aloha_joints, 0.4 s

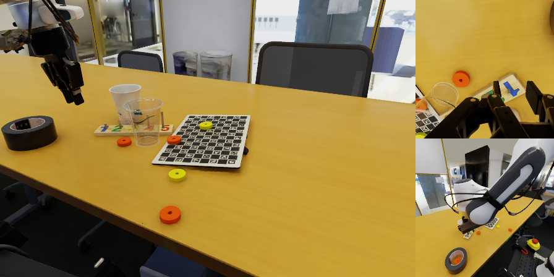R joints 21 1 3 -137 -16 142 51, 478 177 120, 12 -12 -99, 28 96 -8, 37. Camera -6 -369 332, 83 34 -44, 37 -93 -1
[0.358, 0.020, 0.045, -2.394, -0.286, 2.471, 0.894, 0.42]

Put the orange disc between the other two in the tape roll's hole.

[0.279, 0.110, -0.055, -2.429, -0.531, 2.602, 1.545, 0.42]
